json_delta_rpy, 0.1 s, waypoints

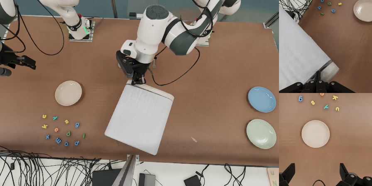R 566 -520 432, -9 -9 -99, 1 -100 8, 89. L 606 0 385, 27 -24 -93, -87 -48 -13, 0. Camera 873 36 1030, -32 -1 -95, -4 100 0

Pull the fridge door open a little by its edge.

{"left": {"position": {"x": -32.4, "y": 22.5, "z": -14.9}, "rotation": {"roll": 5.8, "pitch": 4.4, "yaw": -4.9}}}
